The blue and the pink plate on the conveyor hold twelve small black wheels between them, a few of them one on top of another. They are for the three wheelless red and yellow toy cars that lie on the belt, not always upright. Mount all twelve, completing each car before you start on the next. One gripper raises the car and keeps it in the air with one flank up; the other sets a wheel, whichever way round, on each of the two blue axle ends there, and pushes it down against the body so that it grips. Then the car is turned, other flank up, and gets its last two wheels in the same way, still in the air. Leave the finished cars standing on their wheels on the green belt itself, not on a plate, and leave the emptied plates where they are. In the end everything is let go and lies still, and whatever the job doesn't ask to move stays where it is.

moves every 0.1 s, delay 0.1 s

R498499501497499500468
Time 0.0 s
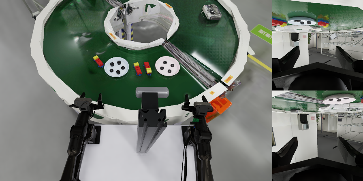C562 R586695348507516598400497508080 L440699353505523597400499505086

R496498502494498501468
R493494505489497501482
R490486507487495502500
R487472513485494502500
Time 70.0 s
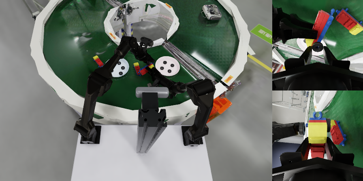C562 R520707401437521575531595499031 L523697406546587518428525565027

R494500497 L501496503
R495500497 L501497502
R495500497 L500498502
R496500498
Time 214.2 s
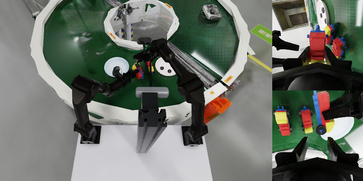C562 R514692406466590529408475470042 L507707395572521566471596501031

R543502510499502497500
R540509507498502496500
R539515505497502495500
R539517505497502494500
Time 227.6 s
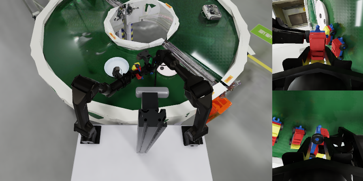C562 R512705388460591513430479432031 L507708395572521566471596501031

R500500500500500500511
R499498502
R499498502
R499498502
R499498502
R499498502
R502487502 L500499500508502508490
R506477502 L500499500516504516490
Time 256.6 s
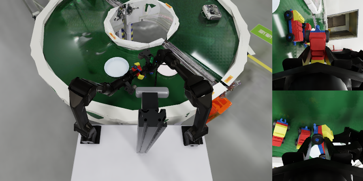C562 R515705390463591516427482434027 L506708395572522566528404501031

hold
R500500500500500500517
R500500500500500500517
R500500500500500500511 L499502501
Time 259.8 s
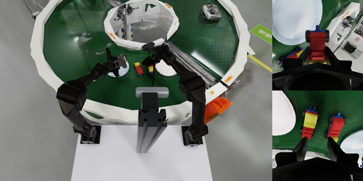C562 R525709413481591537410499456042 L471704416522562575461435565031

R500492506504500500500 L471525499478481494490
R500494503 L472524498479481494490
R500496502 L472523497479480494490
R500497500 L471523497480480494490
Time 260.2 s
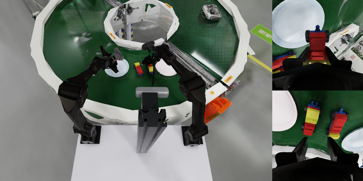C562 R525708415481590539410500456042 L465705419514570570443448564031

R499497500 L469523497480479494490
R499497500 L466524498481479494490
L463524498480479493490
L463523497480480493490
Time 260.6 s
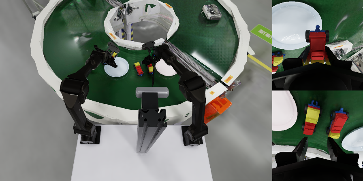C562 R525708415481590539410500456042 L456707425506578562422465551031

L464523496480480493490
L467523494480481492490
L468522493479481492490
L470522492479481492490
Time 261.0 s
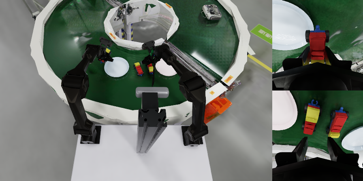C562 R525708415481590540410500456042 L447709429502584554410478537031

L471521490479480492490
L472520489479480491490
L472520488479481491490
L475521486478481491490
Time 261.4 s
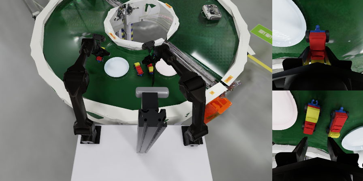C562 R525708415481590540410500456042 L440711434501590544402493517031

L478521484478481491490
L483528481480487493490
L488532478483494496490
L492530477485499499490
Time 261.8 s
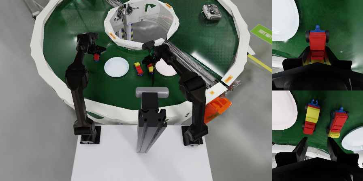C562 R525708415481590540410500456042 L433716437501594535400502499031

L495522476487501500490
L497513477489501500490
L498507477490502500490
L498507477490502500490
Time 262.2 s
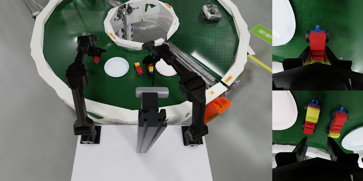C562 R525708415481590540410500456042 L433720437502595533400502498031

L498507477490502501490
L498507477490502501490
L498512478490502501490
L498515481492502501490
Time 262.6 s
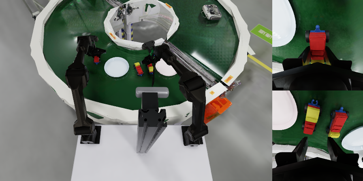C562 R525708415481590540410500456042 L433722434502596529400503498031

L498515486494501501490
L499513489495501501490
L498511492497501501490
L499511493497501501490
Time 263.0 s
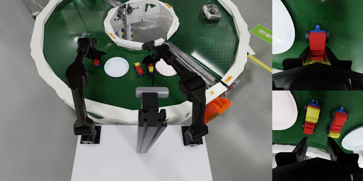C562 R525708415481590540410500456042 L432725433502596527400503499031

L499513493497501501490
L499512493497501501490
L499511493497501501490
L499509493496501501490
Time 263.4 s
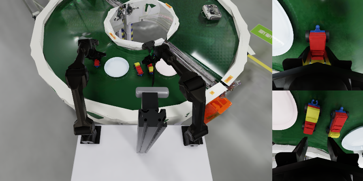C562 R525708415481590540410500456042 L432727433502596528400502499031

L499507493496501501490
L499506492496501500490
L499506492496501500490
L499506493496501501490
L500505493496500500490
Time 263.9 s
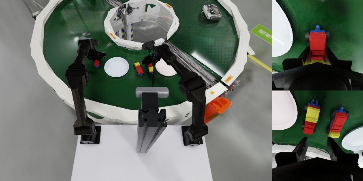C562 R525708415481590540410500456042 L432727433502596528400502499031

L500505493497500500490
L499503495
L499501497
L499500498
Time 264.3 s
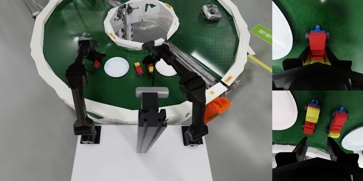C562 R525708415481590540410500456042 L432728431502597526400502499031

hold
hold
hold
hold
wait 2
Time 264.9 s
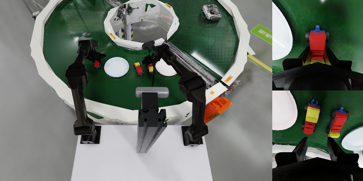C562 R525708415481590540410500456042 L432728431502597525400502499031

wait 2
L500500500500500500515
L500500500500500500515
L500500500500500500511
hold
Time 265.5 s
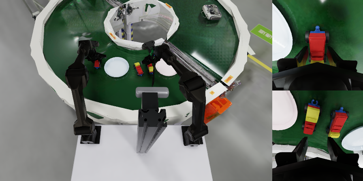C562 R525708415481590540410500456042 L432729431502597525400502499045

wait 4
L500487499
L500475497
L498466492
L495461490502499501500
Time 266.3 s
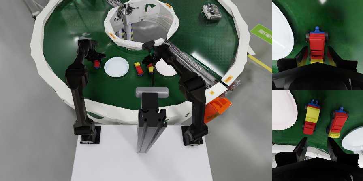C562 R525708415481590540410500456042 L432724429502597524400502499045

L488467482505496501500
L481475474506494502500
L484488480505494501500
L483491481506494502500
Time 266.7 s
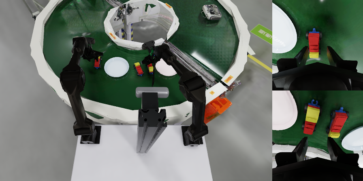C562 R525708415481590540410500456042 L427713421500596528400501495045

L480490479508493502500
L479489475508492502500
L477488475509492502500
L476488476509492502500
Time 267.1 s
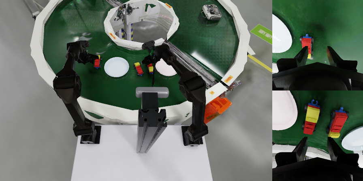C562 R525708415481590540410500456042 L421709412496594534401500488045

L478490479508493502500
L483494485506495502500
L486497490505496501500
L488499493505497501500
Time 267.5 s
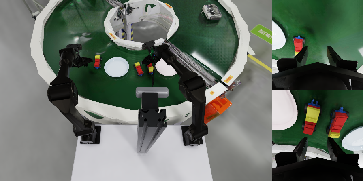C562 R525708415481590540410500456042 L415704404492591540402500481045

L489500495504497501500
L491501497504497501500
L493502500504498501500
L493503501503498500500
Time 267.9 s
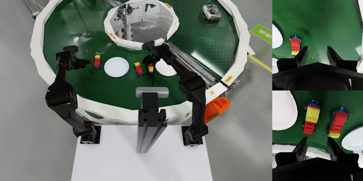C562 R525708415481590540410500456042 L412702399490590542402499478045

L493503502503498500500
L494503502503499500500
L494503502503499500500
L496504505
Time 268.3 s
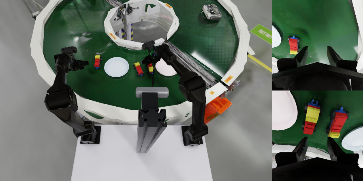C562 R525708415481590540410500456042 L410701397489589544403499477045

L498505508
L499506509
L499507509
L499507509
L499506509
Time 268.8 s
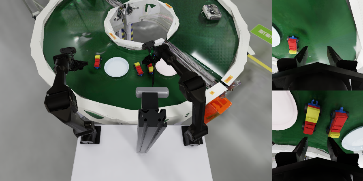C562 R525708415481590540410500456042 L410701397488588545403499477045

L500506508
L500506505
L500505503
L500502501
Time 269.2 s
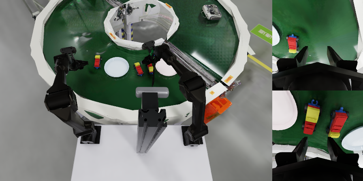C562 R525708415481590540410500456042 L410702399489588545403499477045

hold
hold
hold
hold
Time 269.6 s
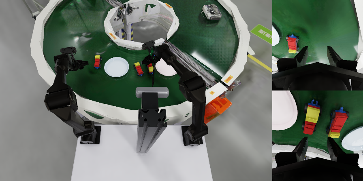C562 R525708415481590540410500456042 L410702399489588545403500477045

hold
hold
hold
hold
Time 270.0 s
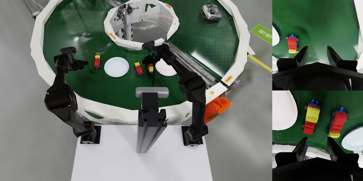C562 R525708415481590540410500456042 L410702399489588545403500477045

hold
hold
hold
hold
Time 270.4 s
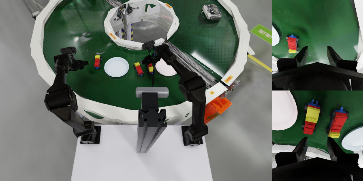C562 R525708415481590540410500456042 L410702399489588545403500477045

done
